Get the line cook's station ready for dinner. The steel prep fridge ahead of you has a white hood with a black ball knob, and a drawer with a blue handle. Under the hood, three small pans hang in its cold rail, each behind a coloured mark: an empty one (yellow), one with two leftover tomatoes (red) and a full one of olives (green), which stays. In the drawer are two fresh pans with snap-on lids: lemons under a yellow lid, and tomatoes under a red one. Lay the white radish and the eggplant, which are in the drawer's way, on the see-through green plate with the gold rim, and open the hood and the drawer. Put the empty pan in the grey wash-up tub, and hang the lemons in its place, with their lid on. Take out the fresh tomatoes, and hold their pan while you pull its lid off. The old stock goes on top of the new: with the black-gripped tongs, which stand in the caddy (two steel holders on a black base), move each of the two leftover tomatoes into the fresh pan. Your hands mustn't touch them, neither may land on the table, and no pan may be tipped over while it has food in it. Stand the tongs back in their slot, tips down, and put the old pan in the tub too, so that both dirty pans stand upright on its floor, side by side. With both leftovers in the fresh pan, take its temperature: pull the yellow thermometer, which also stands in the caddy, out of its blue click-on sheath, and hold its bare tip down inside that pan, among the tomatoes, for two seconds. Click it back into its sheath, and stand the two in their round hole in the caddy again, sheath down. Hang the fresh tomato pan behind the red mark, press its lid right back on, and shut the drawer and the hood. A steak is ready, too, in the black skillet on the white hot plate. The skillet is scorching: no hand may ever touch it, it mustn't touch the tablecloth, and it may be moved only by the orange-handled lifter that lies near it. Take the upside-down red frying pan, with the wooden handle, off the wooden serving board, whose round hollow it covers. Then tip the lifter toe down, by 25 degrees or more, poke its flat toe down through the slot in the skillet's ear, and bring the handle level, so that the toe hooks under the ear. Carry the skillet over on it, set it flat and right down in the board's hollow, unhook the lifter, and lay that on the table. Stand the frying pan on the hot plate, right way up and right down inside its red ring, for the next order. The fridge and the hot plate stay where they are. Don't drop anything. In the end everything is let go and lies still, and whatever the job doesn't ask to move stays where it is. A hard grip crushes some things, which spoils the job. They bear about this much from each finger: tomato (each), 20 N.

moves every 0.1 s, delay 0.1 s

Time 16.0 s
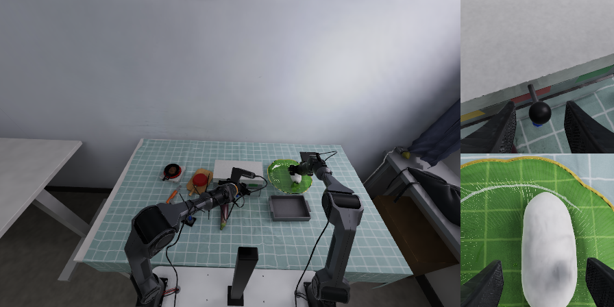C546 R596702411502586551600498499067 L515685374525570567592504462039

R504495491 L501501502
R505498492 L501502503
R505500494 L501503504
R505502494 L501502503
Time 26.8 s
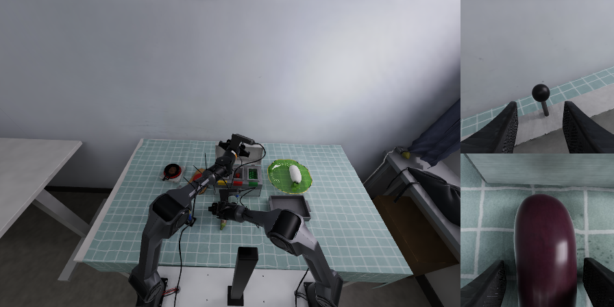C546 R496717364500586551600498504058 L515654416526526593593520468036

R500501499500500500487
R500501498499500500487
R501501498499500499487
R501501498499500499487
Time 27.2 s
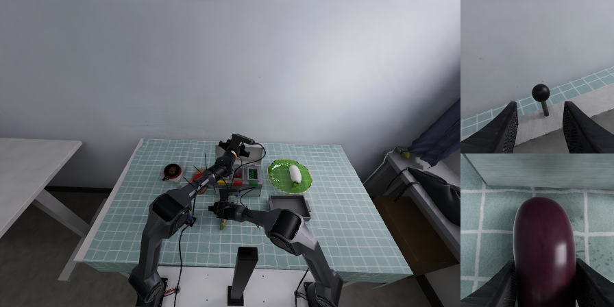C546 R496717365500586551600498504042 L515654416526526593593520468036

R500501499500500500487
R500501499500500500487
R500500499500500500487
R500501499500500500494
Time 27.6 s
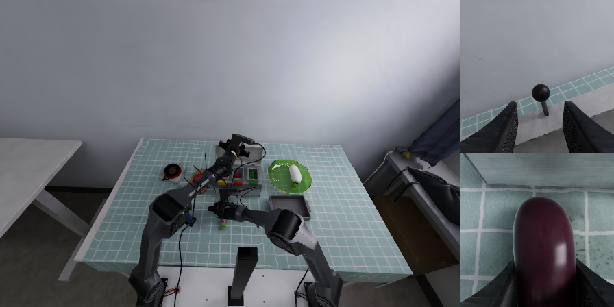C546 R496717364499586550600498504039 L515654416526526593593520468036

R500501499500500500494
R500501499500500500494
R500500499500500500504
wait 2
R501486498
R503471497499501500500
R504460497
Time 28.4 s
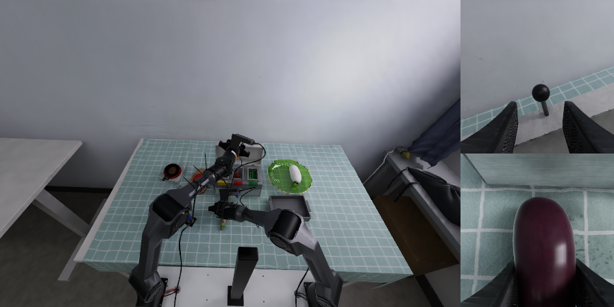C546 R497716364501587550600497504040 L515654416526526593593520468036

R504452492500497502500
R505450487502492504500
R505458486502491504500
R510462486502491503500
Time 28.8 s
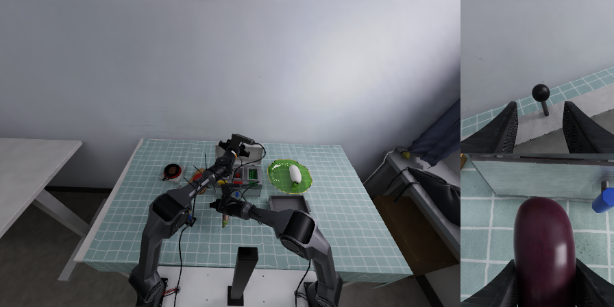C546 R499702361497586550600499508040 L515654416526526593593520468036

R512462487502492504500
R514458487502492505500
R508468491502493505500
R515472501502496504500
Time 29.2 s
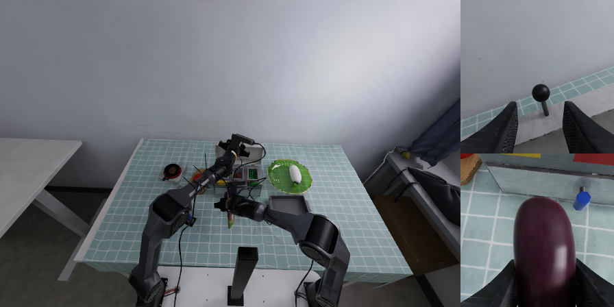C546 R503690356490586551599502516040 L515654416526526593593520468036

R524474509502498503500
R532472513502499503500
R522478510502499503500
R522485514501500502500
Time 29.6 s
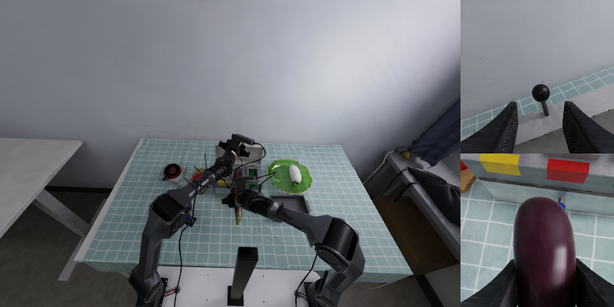C546 R512684358488585551599503516040 L515654416526526593593520468036

R525490520501502501500
R532491526501503501500
R524491521
R523492521501502501500
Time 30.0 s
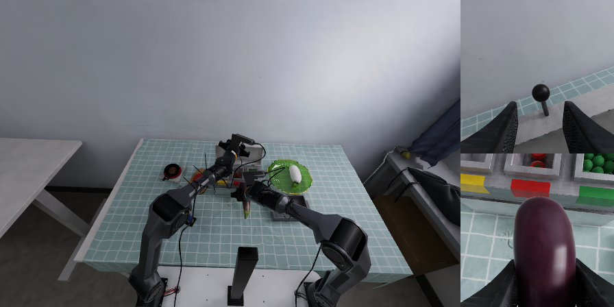C546 R521683364491585551599503513040 L515654416526526593593520468036

R525493524501503501500
R530492529501504501500
R522492523502503501500
R521492525503503502500
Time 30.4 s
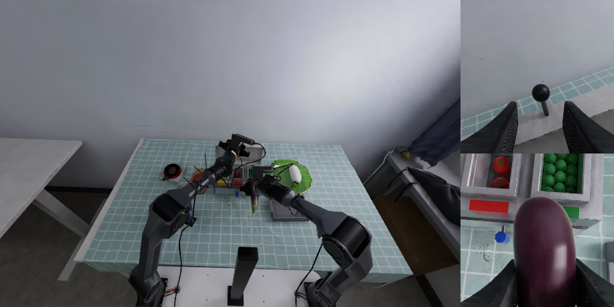C546 R531683371494586550600502508040 L515654416526526593593520468036

R523493528503503502500
R528493532502504501500
R520493526502503501500
R521494526502503501500 L500505489497499500500
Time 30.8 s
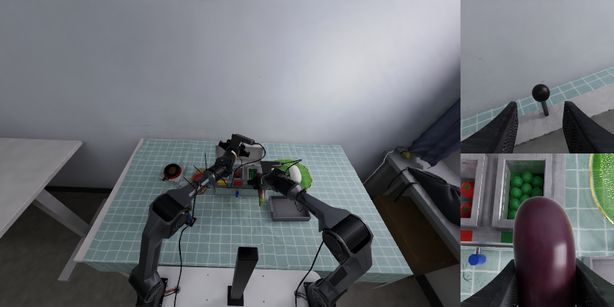C546 R540682378497586551600502503040 L515654416526526593593520468036

R525494527502503501500 L499509477493498499500
R530494531503503500500 L499513468491498500500
R522494525503502501500 L500511474492499500500
R522495527503502501500 L500512473492498500500
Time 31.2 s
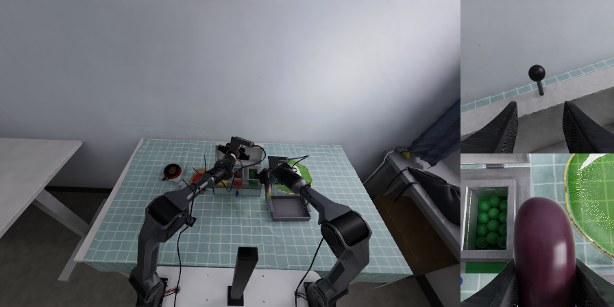C546 R549682385500586551600501499040 L514656409524533591593517469036

R524497530503502501500 L499514471491498501500
R529498534503502500500 L499517466489497501500
R522497527503501500500 L500513474492498501500
R520500527503500500500 L501516474492498501500
